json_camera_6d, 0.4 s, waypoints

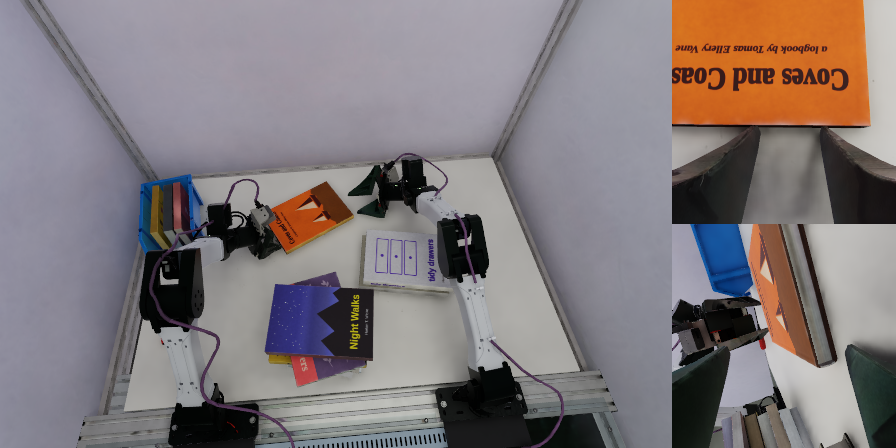R 65 -71 1150, -90 -2 44, 35 59 73, 84. L -180 49 1113, 75 -14 64, 53 71 -46, 43. Camera 976, -2 -54 -84
{"right": {"position": [0.065, -0.071, 1.150], "rotation": [0.276, -0.810, 0.518, 0.348, 0.587, 0.731], "gripper": 0.084}, "left": {"position": [-0.180, 0.049, 1.113], "rotation": [0.390, -0.690, -0.610, 0.530, 0.709, -0.464], "gripper": 0.043}}

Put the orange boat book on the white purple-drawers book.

{"right": {"position": [0.067, -0.067, 1.155], "rotation": [0.292, -0.804, 0.518, 0.365, 0.594, 0.716], "gripper": 0.085}, "left": {"position": [-0.174, 0.040, 1.109], "rotation": [0.372, -0.694, -0.616, 0.561, 0.697, -0.447], "gripper": 0.044}}
